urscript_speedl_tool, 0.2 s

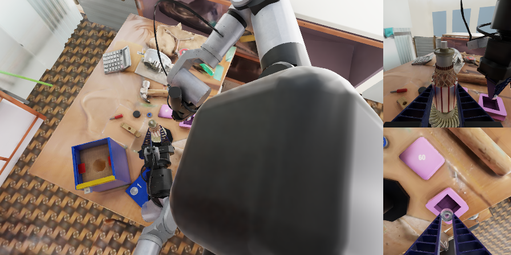R -14 828 322, -6 99 8, 81 0 59, 20. L -134 752 250, -14 0 99, 99 -1 14, 38. Camera 889, 0 95 32, 100 0 0

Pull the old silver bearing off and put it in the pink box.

speedl(in_tool([-0.001, 0.004, 0.012, 0.00, -0.01, 0.01]), a=5) # right
rq_move(255) # right
speedl(in_tool([0.000, 0.000, 0.000, 0.00, 0.00, 0.00]), a=5) # left
rq_move(255) # left
